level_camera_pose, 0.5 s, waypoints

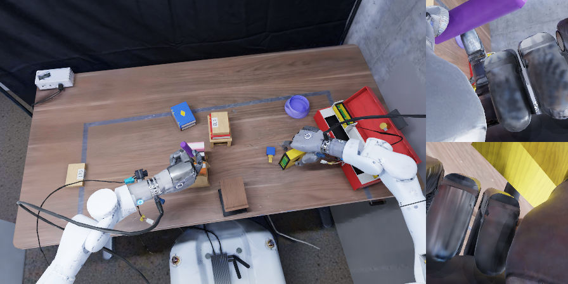R 289 955 412, -1 100 8, 54 7 -84, 52, tips -58 -134 241, -54 -196 241, -25 -147 137, -3 -149 134, 15 -155 126. L -74 809 355, 8 25 96, 93 -38 2, 13, tips -66 156 224, -70 181 226, -35 153 129, -16 156 127, 5 164 120. Camera 1038, 0 90 44, 100 0 0
R572739353499600508554507416052t500500500i500500500m500500500r500500500l500500500 L482702339508525596593462502013t500500500i500500500m500500500r500500500l500500500

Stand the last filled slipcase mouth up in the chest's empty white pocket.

R567739350531591528554508416055 L482702339508525596593462502000t500499500
